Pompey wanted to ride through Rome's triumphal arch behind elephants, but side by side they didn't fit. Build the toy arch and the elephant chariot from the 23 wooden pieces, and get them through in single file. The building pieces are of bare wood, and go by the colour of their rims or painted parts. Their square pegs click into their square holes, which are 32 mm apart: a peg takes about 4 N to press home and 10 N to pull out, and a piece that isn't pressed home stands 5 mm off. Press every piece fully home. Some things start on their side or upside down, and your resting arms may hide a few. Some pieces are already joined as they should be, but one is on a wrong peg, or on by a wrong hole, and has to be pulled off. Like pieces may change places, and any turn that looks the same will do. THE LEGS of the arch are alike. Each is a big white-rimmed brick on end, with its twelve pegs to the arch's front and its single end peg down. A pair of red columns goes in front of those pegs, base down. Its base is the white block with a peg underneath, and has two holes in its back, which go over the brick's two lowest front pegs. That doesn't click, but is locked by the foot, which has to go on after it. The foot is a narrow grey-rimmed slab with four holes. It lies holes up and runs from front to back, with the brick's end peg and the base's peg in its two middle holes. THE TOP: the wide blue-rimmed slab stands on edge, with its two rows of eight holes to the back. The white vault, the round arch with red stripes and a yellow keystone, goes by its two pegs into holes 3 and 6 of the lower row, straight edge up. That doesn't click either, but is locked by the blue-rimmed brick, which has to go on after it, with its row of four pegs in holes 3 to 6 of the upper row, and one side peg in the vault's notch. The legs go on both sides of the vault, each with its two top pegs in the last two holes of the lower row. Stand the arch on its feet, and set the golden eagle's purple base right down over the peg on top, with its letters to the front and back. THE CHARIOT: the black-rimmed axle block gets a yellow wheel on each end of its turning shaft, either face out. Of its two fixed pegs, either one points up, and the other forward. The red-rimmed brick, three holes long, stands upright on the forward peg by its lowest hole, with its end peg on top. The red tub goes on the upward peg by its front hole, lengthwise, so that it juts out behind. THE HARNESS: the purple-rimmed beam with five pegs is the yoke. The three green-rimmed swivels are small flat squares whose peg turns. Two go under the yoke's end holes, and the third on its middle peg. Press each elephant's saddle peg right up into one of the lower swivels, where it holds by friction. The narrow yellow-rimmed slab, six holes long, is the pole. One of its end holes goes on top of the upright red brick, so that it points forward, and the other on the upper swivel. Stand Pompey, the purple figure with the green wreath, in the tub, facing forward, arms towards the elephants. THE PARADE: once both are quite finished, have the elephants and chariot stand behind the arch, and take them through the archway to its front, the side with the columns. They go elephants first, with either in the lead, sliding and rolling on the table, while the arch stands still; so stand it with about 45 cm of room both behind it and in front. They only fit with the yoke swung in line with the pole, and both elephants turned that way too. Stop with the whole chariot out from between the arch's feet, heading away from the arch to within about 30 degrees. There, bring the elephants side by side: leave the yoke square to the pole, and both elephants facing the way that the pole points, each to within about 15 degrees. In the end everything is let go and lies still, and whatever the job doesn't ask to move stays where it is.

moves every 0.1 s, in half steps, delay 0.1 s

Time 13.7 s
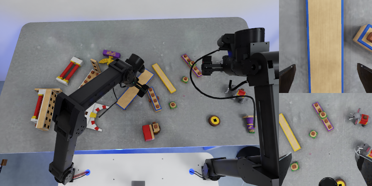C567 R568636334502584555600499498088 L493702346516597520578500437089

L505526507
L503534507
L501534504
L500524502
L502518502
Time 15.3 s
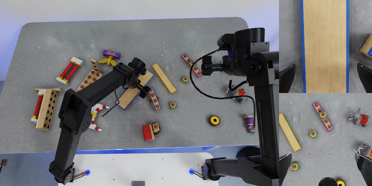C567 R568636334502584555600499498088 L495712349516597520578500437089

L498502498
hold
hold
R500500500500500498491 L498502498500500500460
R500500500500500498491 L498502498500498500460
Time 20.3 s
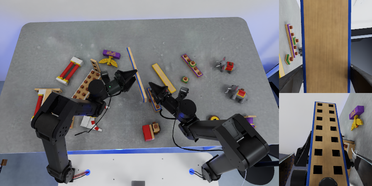C567 R509674334430497571510599513080 L497676349586492551497401490063

R493506496 L496494491504504493490
R497504497 L497494493
L497494493
L499496494
L499494494
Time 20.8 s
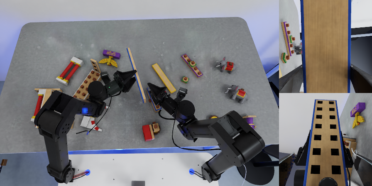C567 R508675334429496570507599513080 L497676349586489549493401490063

L499494494
L499496496
L498496498
hold
hold
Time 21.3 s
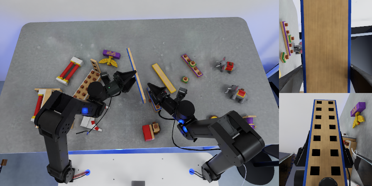C567 R508675334429496570507599513080 L497676348586488549492401489063

hold
R489502512
R479504524498500500500
R470500535
R471500533
R480502524
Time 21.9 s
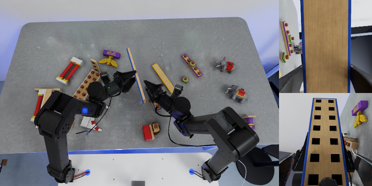C567 R503675337428496569507599513080 L497676348586488549492401489063

R485502521
R487502522
R485500521
R491502514
R493502513
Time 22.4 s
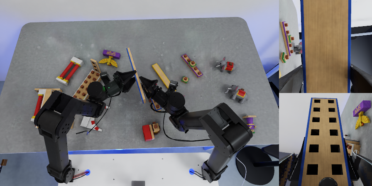C567 R499675342428497569507599512080 L497675348586488549492401489063

R493502515
R490500516
R490500516
R493502513
R496502507
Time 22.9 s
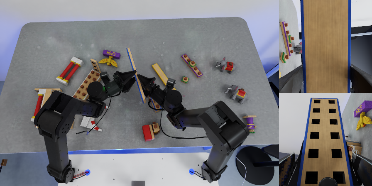C567 R497675344428497569507599512080 L497675348586488549492401489063

R501502506
R501502506
R501500506
R503500505
R502502502
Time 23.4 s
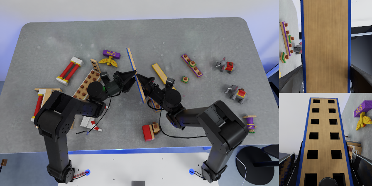C567 R496676344428497570507599512080 L497675348586488549492401489063

R502500502
R502500502500502500460
R500500500500502500460
R500500500500500500460
R500500500500500500460
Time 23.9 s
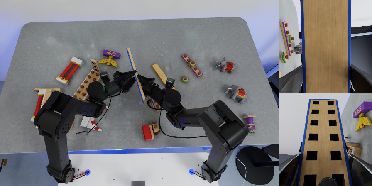C567 R496676345429497570508599512063 L497675348586488549492401489063

R500500500500500500460
R500500500500500500460
hold
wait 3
L500500500500500500515
L500500500500500500515
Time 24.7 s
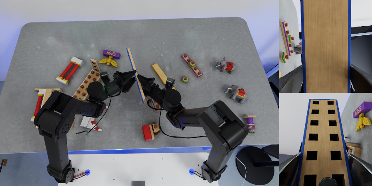C567 R496676345429497570508599512063 L497675348586488549492401489063

L500500500500500500513
R500496500 L500504500
R500494500 L500506500
R500494500 L502506500
R500494500 L502504500
R500496500 L500504500
R500496500
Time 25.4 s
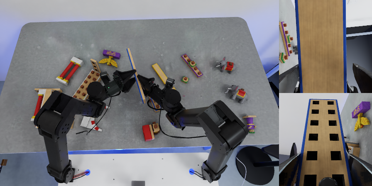C567 R496676345429498570508599511063 L497675348586487549492401488076

L474506486
L449512471
L451506473
L452482486504494509500
L444464494502488519500
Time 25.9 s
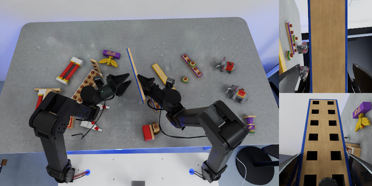C567 R496676345429498570508599511063 L488677345586489550494401489076

L458472497503490517500
R498500498499504496490 L462488504499488522500
R497500497496506489490 L464490507496486530500
R495506493492512478490 L455482511498484536500
R494514491491516467490 L450492516497482542500
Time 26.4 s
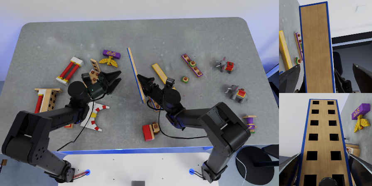C567 R496675344431501572512599510063 L478669344581503558512402488076

R491526492490518461490 L447500511495486544500
R493536494491518457490 L444500504494488546500
R493544496491516455490 L442500492494490546500
R493544496493516456490 L442498484492494547500
R495542495495514456490 L439498469492498547500
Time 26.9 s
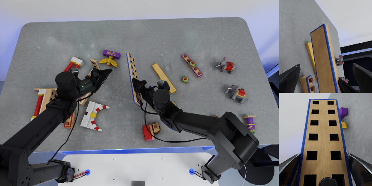C567 R493680342443523579540592502063 L466668345570531565545411494076

R497540493495512454490 L439498458490500547500
R498538491495510454490 L442502447488504545500
R498536491497510456490 L445500441487506542500
R501528494498506469490 L461502455491504531500
R504524493498506469490 L463504451490506529500
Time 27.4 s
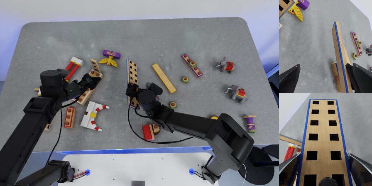C567 R491688340458541581566575497063 L453667334556557560572430499076

R504522493501506465490 L461508445489510530500
R504518493500506469490 L465502454491508525500
R503520488501504467490 L465512452488512526500
R504520489502506464490 L463520445486514528500
R506516491501506467490 L469516454489512522500
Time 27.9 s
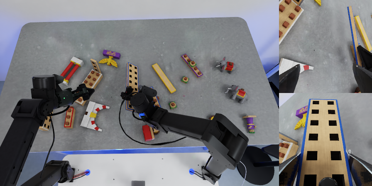C567 R490691338469548582581559496063 L444670323547573549584446499076

R504516491501504465490 L484504478495508513500
R503516488502504460490 L495494497501504504500
R503520488504504454490 L498492502
R499522485504502452490 L500492502
R496524489507502450490 L502492502
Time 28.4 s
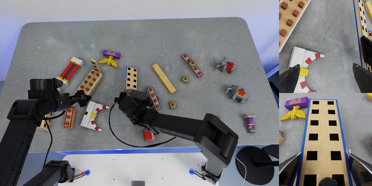C567 R488694336483553583594535497063 L441672318544578544588453497076

R492526490507502450490 L502492502
R497518493505502466490 L500492502
R505520497505504478490 L500494502
R506520501503504484490
R504520499503504484490
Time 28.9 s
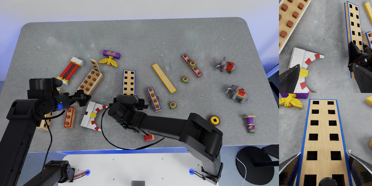C567 R485700334495553585599512499063 L441671318544578545588453497076

R502516498503502486490
R504514499505504487490
R504514499504504489490
R504512499504504489490
R504510499504502489490
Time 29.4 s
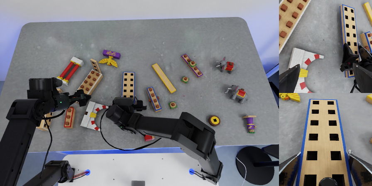C567 R484704334498553585600505499063 L441671318544578545588452497076

R506506501504504491490
R508502502503504495490
R508500500503504495490
R508500500503504495490
R510500500503504495490
R510500500503504495490
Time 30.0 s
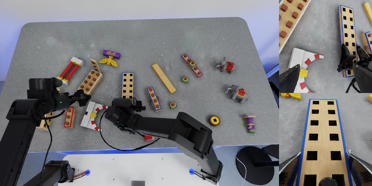C567 R484705334499552586600502500063 L441671318544578545588452497076

R508500500
R504500499
hold
hold
hold
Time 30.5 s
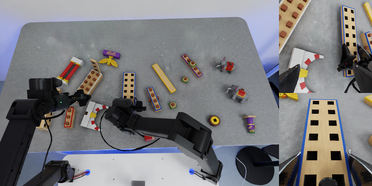C567 R485705334501551586600500498063 L441671318544578545588452497076

R500510500
R500520500
R500524500
R500516500
R500514500
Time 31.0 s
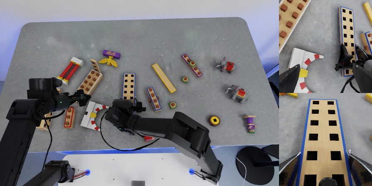C567 R485708334502551586600500498063 L441671318544578545588452497076

R500514500
R502518500
R502518498
R502516498
R502510500
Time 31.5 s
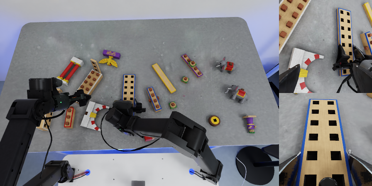C567 R484711334502550586600500498063 L441671318544578545588452497076

R502506500
R502506498
R500504498
R500504498
R502504498
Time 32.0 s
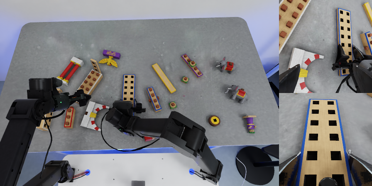C567 R484711334501550587600501498063 L441671318544578545588452497076

R502504498
R500504498
R500504498
R500504498
R500504498
R500504498
hold
R500504498498500500516 L502510498497500505500
R500504498498500500516 L503518497492502509500
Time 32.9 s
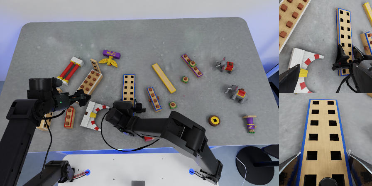C567 R484711334501550587600501498063 L441671318544578545588453497076

R500502498498500500514 L501538494484504519500
L500550492478508528500
R496492491 L499556487476510534500
R496486483 L497554485478512536500
R508468465 L495544487481512533500
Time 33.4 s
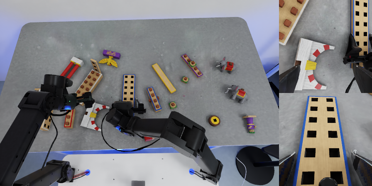C567 R485712333502551586600500498078 L443681317532590530595467498076

R520450453498500502500 L494536489484512529500
R525446452 L494530489486510526500
R541450470494502499500 L494528489487512524500
R561458484490504498500 L492526488489512524500
R571458493486502497500 L492524488489512524500
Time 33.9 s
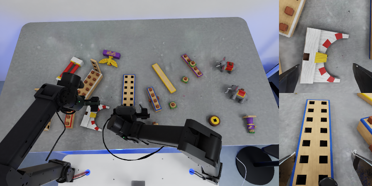C567 R490702323500554584600500500078 L442688314515597516599486492076

R548470496490502500500 L492516490492508519500
R549476490490500500500 L492516490492508519500
R560478486488498499500 L492520490491510521500
R568470486488500499500 L492522490489512522500
R549476490490500498500 L491516492492510519500
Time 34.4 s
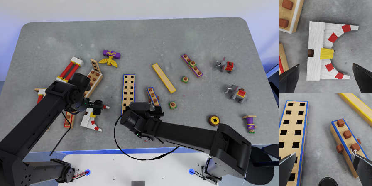C567 R504695321501562579600501498078 L442693312502600509599499485076

R542486486490498498500 L491518492493508515500
R540492486492498498500 L491522494495508513500
R537490488494498501500 L491524494495506513500
R529492490 L491522494496506511500
R522492490496500501500 L491520492496504509500
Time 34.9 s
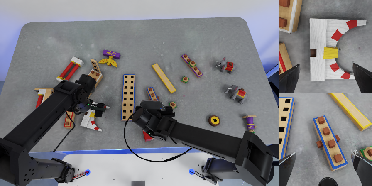C567 R514692318501567574600501498078 L441696312494600505598507479076

R518492494 L493516494496504507500
R517492496496500499500 L493514494496504507500
R515494495 L493514494496504507500
R515494495 L493514492496504507500
R515494495498500500500 L493516492496504507500
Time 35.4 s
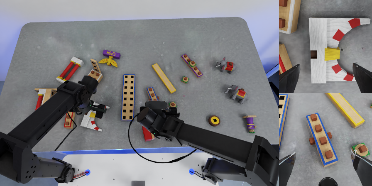C567 R518691317501569572600500498078 L441698311491600504597510477076

R513492499 L493512492496504507500
R506494499 L493508494497502505500
R502496500 L493506494
R500496500 L493506494
R500496500 L493506494
R500494500 L495506495
R500496500 L495504495
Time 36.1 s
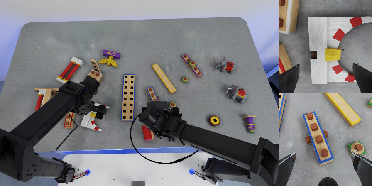C567 R520691316501570572600500498078 L440700311489599503596511476076

L497502495
L497502497
L498500498
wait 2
L498508500
L498518500
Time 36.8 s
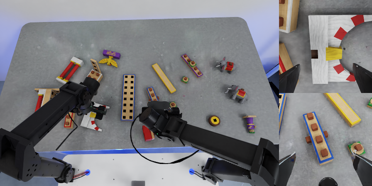C567 R520690316501570572600500498078 L440701310488599502596512476076

L498528502498500502500
L497532503
L497530503
L497520503
L499516504
